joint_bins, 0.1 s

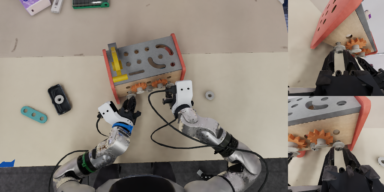R joints -32 -59 29 -30 95 31 -51, 328 -108 93, 79 22 -57, 16 -97 -16, 20. L joints -22 27 -48 -36 -77 -13 69, 293 28 92, 87 -19 -46, 22 -67 71, 21. Camera 103 -6 847, 26 -1 -97, -2 -100 1

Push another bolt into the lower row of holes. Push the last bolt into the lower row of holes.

126 130 129 132 127 129 129 1 127 128 129 131 126 128 126 0
